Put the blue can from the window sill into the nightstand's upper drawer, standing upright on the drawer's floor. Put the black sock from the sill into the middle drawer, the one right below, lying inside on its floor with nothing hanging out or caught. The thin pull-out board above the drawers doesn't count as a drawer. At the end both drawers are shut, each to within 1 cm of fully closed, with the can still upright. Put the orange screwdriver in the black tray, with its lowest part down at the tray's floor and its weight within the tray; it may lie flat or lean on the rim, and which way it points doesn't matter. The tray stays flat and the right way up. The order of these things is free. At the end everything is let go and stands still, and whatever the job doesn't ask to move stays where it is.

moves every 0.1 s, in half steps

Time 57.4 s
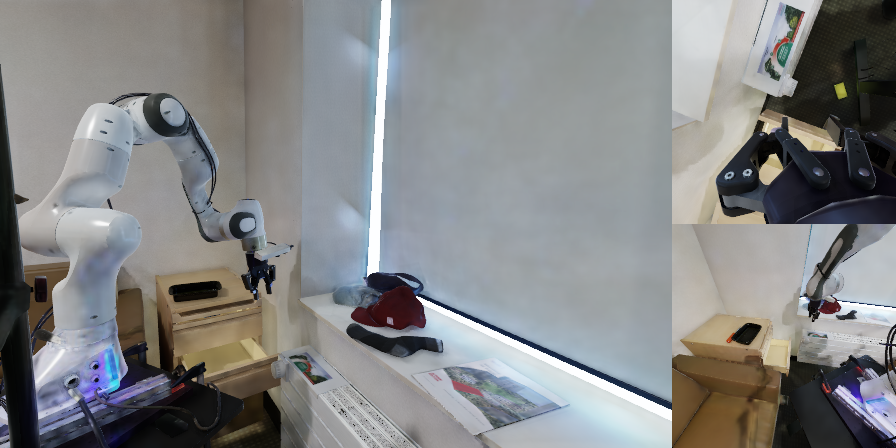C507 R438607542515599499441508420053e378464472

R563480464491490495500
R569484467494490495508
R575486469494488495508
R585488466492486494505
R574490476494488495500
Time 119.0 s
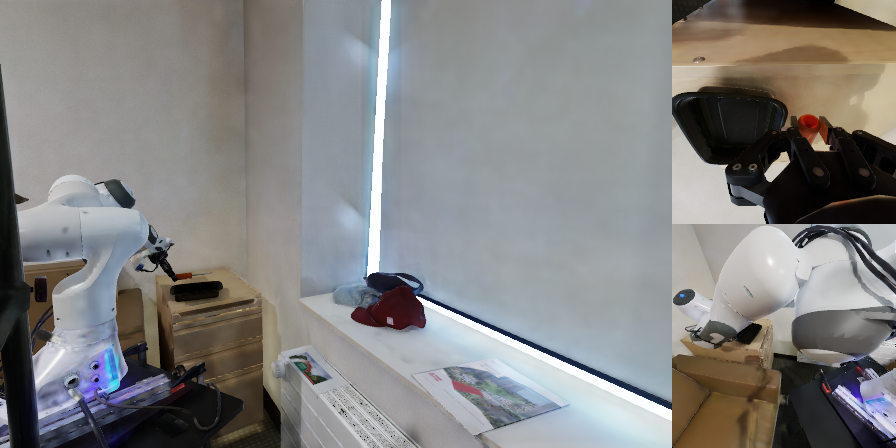C507 R315620632530586541439484577030e322523497

R571482395488490505490
R570476384486490507490
R567480376486490507490
R565484375486490507490
R546488395488492505490
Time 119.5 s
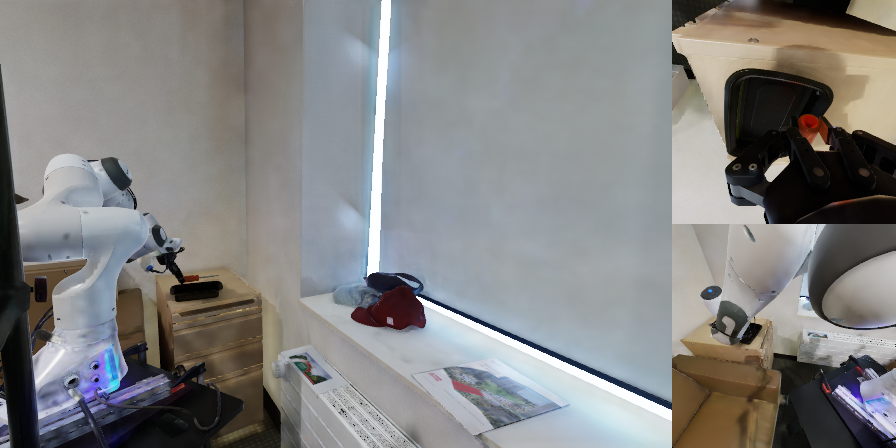C507 R327619621525588540433486573030e322507493

R530506413489496504490
R517520429491498505490
R511518446493498505490
R508524460
R507522470
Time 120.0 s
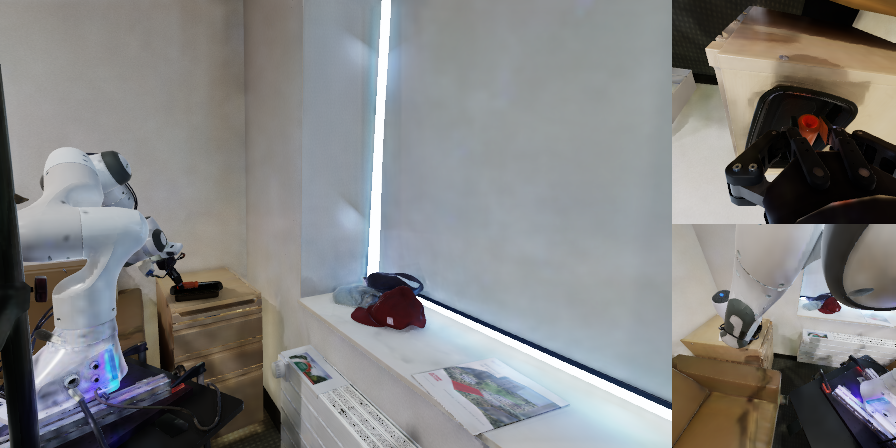C507 R329623613522590537431487572030e323502492

R506522477
R507518482
R509520486
R512520489
R510520490
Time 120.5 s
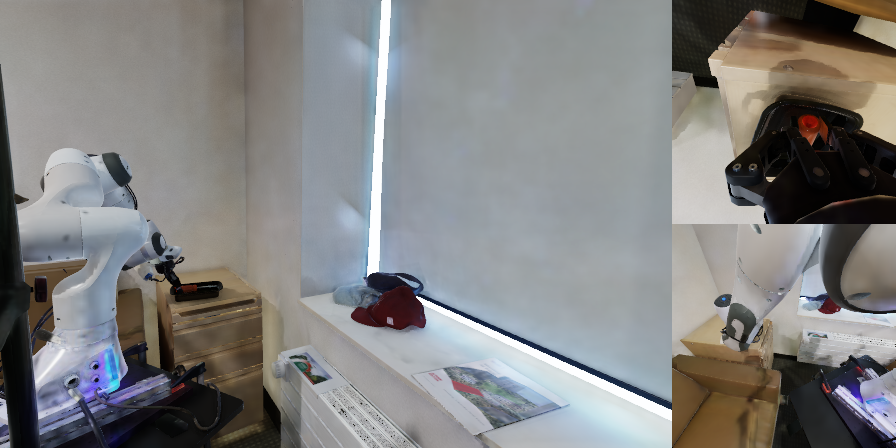C507 R328627611522590537431488571030e323503492

R509520492
R509520492
R509518495
R508512496
R510506498
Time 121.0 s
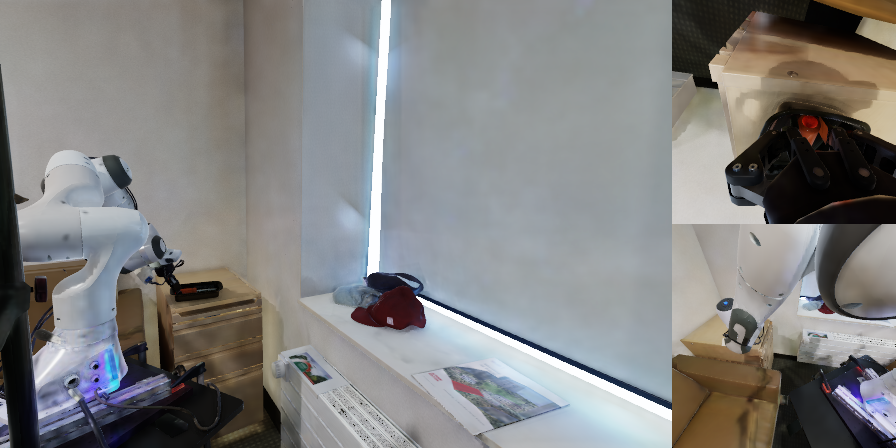C507 R328630610522590537430488571030e322505493

R508502499
R508500499
R508500499
R507500501
R506500499
hold
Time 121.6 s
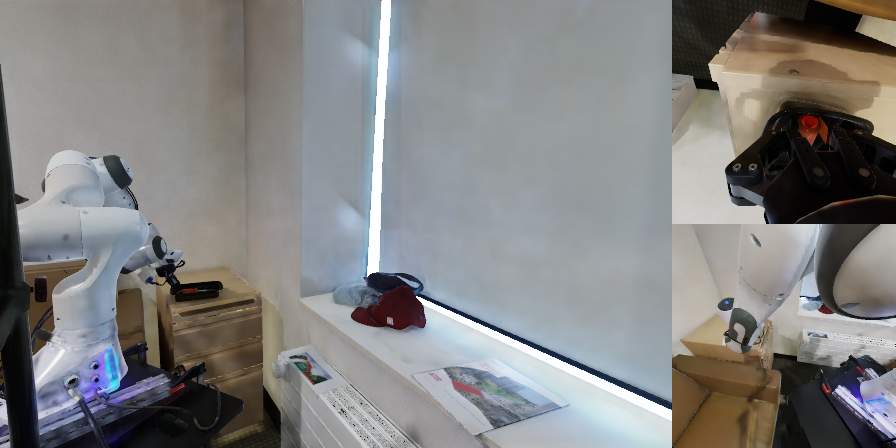C507 R329630610521591536432487572030e323505493

hold
hold
hold
R501500498500500497514
R501500498500500497510
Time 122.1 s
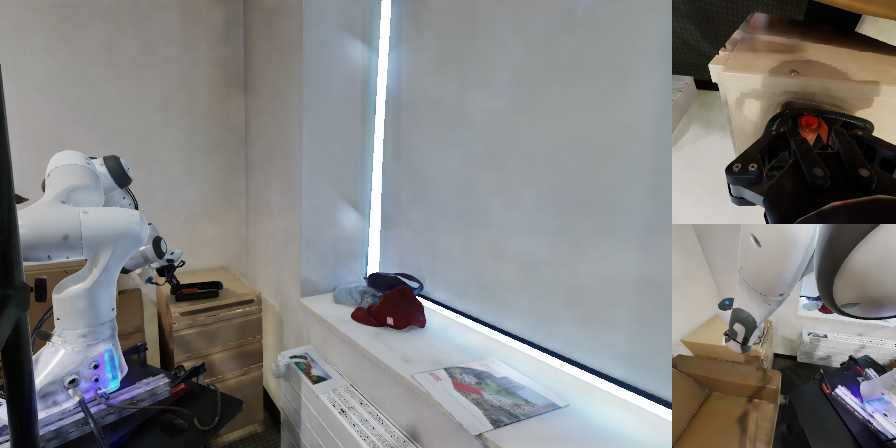C507 R329630610521591536432487572033e323505493

R501500498500500497510
hold
hold
hold
hold
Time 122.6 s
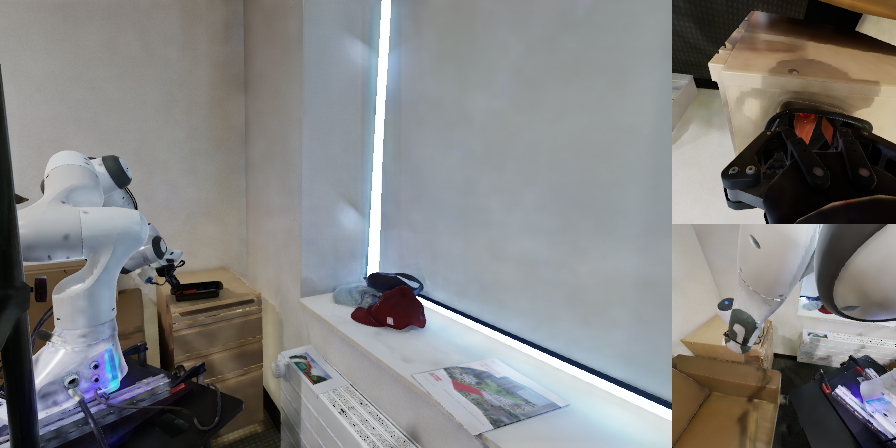C507 R329630610522590537432487572040e322505493

hold
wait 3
R500476500
R500452500
R505422504495498503506
R509400502486496507506
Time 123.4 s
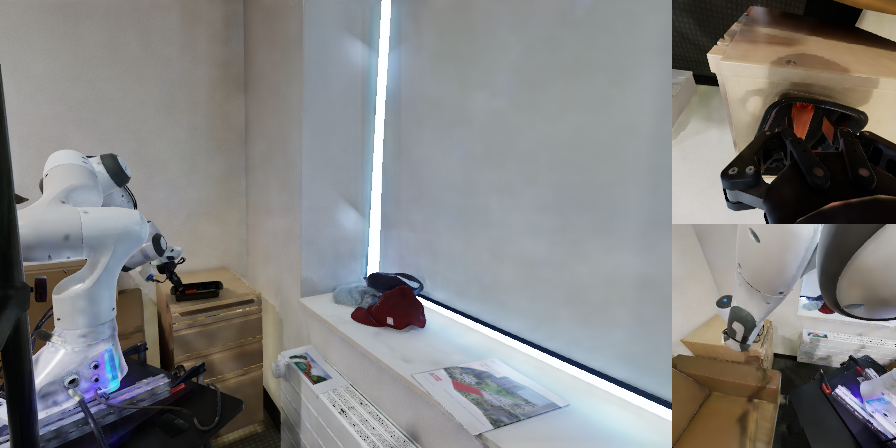C507 R330625612523590537432488572044e323503492

R519398505474488512519
R531404510463482516515
R533414517457476521526
R534420525454474524517
R527430527460474524525
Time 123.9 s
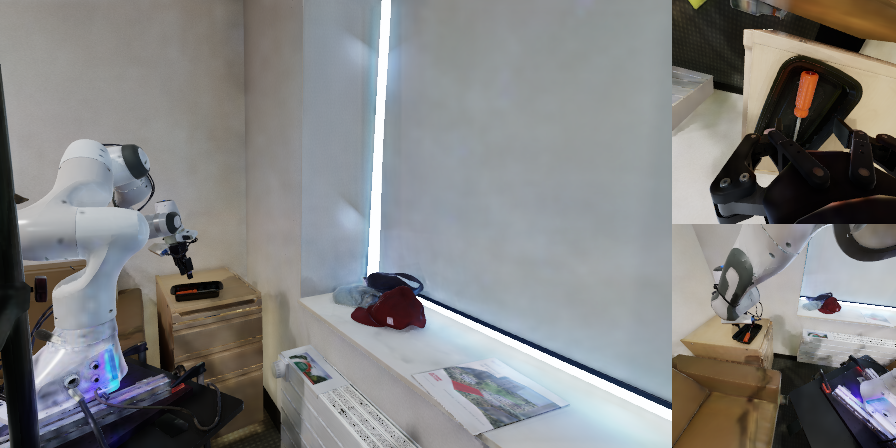C507 R337610613514598517426498567072e336495495

R518440528464476522519
R503464521477482515510
R495484519488488511500
R487502515495492506500
R487510510496494505500
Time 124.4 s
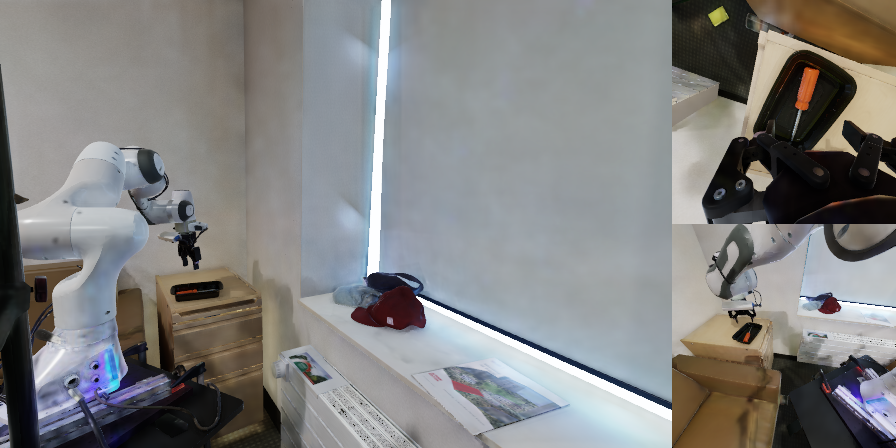C507 R340604615506600506421501562086e344497499

R491506508
R495500509
R501496508
R502494507
R503496503
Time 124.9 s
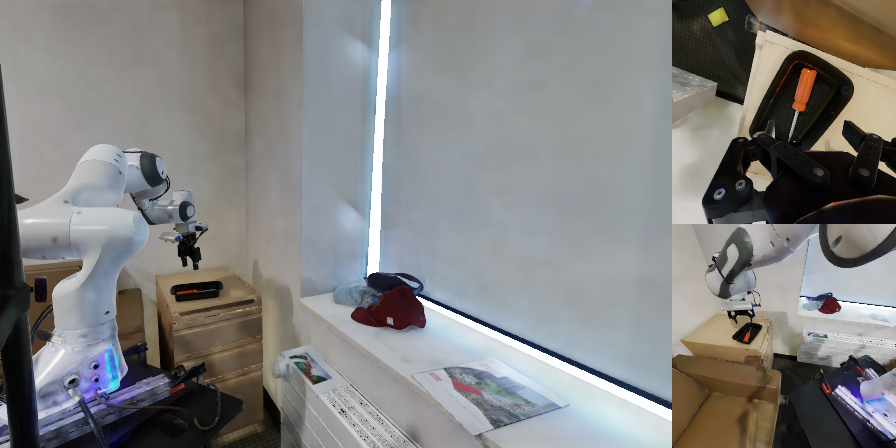C507 R339604617504600505420500560086e345499500

hold
hold
R497502497
hold
hold
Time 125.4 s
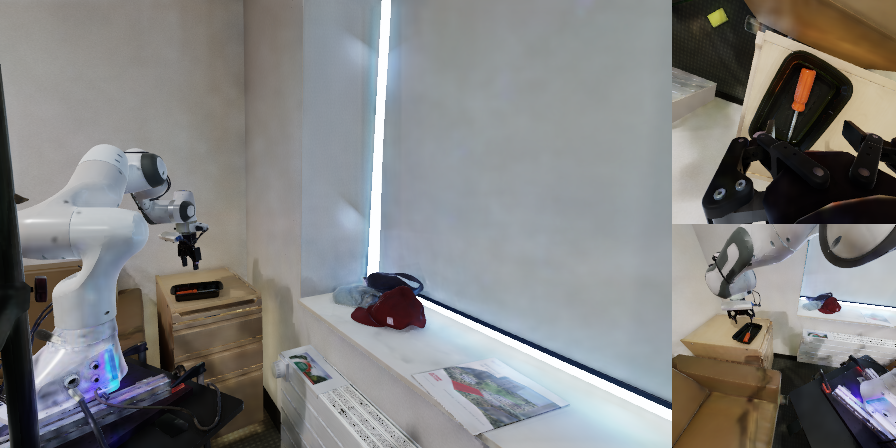C507 R339604617504600505420500560086e345499500

hold
hold
hold
hold
hold
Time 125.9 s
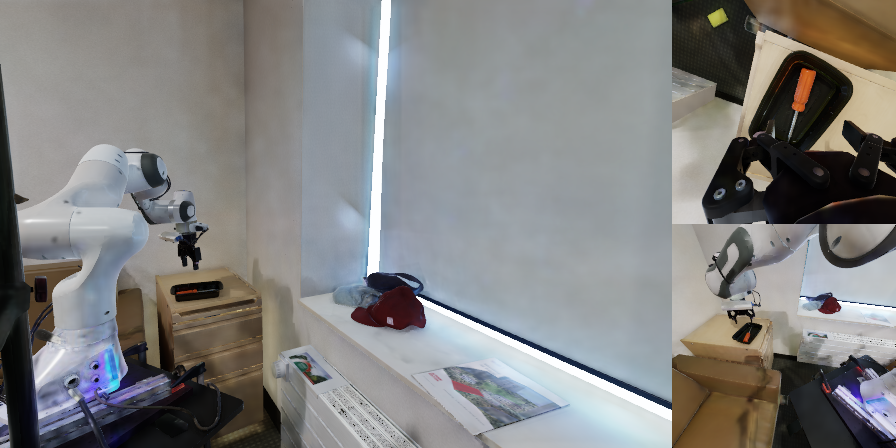C507 R339604617504600505420500560086e345499500

hold
hold
hold
hold
hold
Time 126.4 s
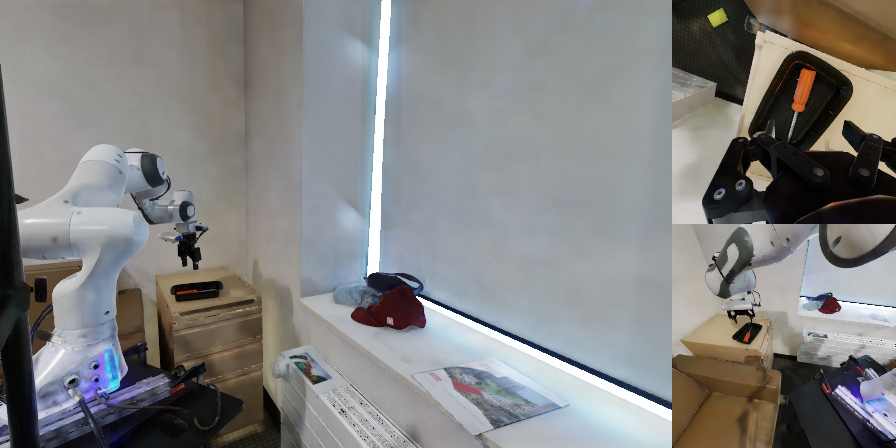C507 R339604617504600505420500560086e345499500

done
